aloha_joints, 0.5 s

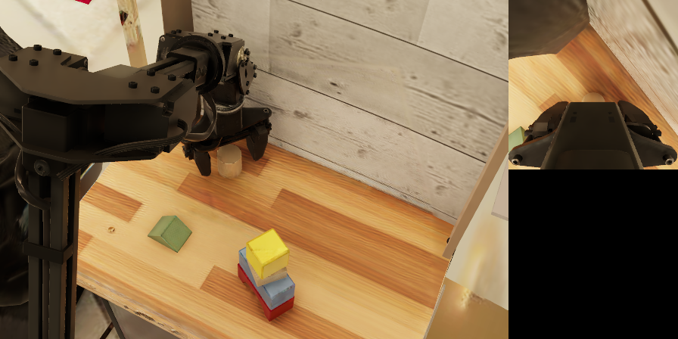R joints 9 32 7 1 52 -40, 367 55 27, 0 0 -100, 74 -68 0, 50. Camera -12 -155 636, 51 24 -83, 43 -90 0
[0.154, 0.554, 0.116, 0.021, 0.906, -0.703, 0.98]

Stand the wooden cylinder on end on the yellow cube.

[0.134, 0.566, 0.122, 0.024, 0.893, -0.709, 0.99]
